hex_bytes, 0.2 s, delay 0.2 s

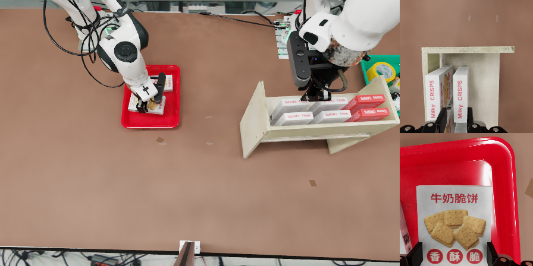R -226 955 462, -1 100 -1, -12 -1 -99, 75. L 288 579 312, -1 100 -3, -4 3 100, 29. Camera 1045, 0 95 32, 100 -1 0

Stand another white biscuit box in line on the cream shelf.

8007F48107F17FE809291800800800800800800AD1
